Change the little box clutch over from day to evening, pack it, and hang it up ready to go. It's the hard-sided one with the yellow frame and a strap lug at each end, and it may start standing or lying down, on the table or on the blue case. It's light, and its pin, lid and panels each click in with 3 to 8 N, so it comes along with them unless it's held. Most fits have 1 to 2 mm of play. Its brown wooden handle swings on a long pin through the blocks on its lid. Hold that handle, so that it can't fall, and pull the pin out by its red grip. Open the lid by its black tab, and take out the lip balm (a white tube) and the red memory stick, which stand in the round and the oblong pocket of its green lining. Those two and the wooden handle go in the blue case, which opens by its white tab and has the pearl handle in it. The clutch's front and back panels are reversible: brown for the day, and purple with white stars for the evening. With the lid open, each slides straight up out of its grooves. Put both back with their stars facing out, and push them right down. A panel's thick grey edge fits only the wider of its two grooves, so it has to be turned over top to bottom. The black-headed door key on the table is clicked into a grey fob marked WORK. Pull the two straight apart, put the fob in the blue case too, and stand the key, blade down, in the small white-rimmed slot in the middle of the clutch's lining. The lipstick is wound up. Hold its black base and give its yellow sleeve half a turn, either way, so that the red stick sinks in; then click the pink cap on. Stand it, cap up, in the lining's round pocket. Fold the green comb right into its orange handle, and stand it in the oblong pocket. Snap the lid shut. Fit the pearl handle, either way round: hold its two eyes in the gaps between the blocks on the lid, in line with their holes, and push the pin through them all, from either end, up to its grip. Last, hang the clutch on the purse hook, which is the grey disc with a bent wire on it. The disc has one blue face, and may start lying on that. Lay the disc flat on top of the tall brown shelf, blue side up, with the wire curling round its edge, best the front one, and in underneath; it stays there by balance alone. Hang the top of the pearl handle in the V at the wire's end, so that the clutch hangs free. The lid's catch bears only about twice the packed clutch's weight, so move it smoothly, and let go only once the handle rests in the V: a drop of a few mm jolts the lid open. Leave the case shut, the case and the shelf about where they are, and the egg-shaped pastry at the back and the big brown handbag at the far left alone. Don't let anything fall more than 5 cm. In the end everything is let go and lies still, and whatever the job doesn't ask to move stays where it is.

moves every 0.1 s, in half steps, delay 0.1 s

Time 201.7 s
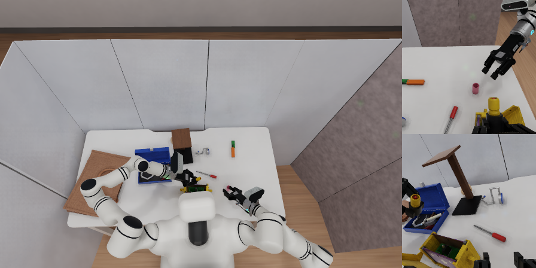C561 R544818345443553563582532547040e614742258 L502801350571571503505500400024e404731315

R521548487514506493500
R513538490513504495500
R519538497520502489500e444536478
R521546492515504489500
R508522497507504499500
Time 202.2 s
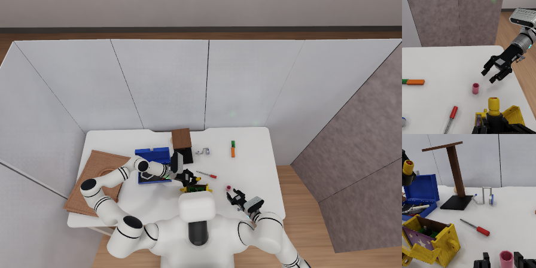C561 R551830344450547572585513551040e600752249 L502801350571571503505500400024e404731315

R507518499507502499500
R510518498509500493500
R510522498507502494500
R505516498508502497500
R505516498505502498500
